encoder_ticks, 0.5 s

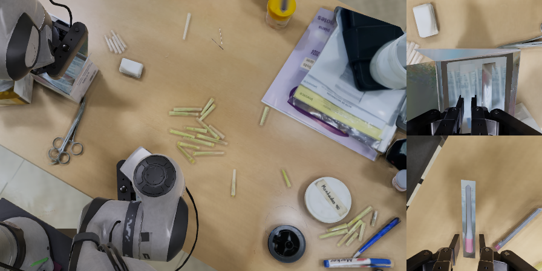R joints -84 -26 144 -140 42 157 -100, 273 70 12, -1 1 -100, 84 55 0, 30. L joints -33 5 49 -150 -9 154 113, 414 437 93, 0 0 -100, -100 0 0, 13. Camera 240 -39 1095, 18 10 -98, 48 -87 0
1092,1748,3689,452,2521,3829,910,30,1678,2105,2604,338,1950,3796,3339,13

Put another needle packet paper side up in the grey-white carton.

1092,1748,3688,452,2522,3829,909,30,1682,2127,2593,361,1920,3783,3354,0
